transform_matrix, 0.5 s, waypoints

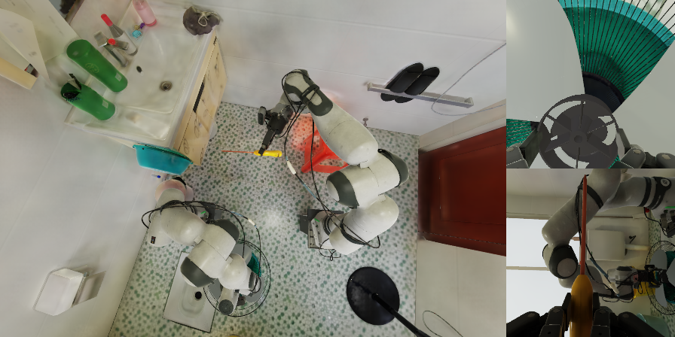R 302 4 855, -90 42 -7, 8 0 -100, 26. L -380 128 339, 0 1 -100, -22 98 0, 83. Camera 66 -2 1543, 23 5 -97, 6 -100 -4
right matrix: 0.423 0.082 -0.903 0.302 0.906 0.001 0.424 0.004 0.036 -0.997 -0.074 0.855; gripper: 0.026
left matrix: -0.976 -0.217 0.001 -0.380 -0.217 0.976 0.005 0.128 -0.002 0.005 -1.000 0.339; gripper: 0.083

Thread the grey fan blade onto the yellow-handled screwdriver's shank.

right matrix: 0.241 0.068 -0.968 0.280 0.970 0.007 0.242 -0.014 0.023 -0.998 -0.064 0.819; gripper: 0.008
left matrix: -0.975 -0.219 0.044 -0.372 -0.219 0.976 -0.008 0.125 -0.041 -0.018 -0.999 0.420; gripper: 0.070
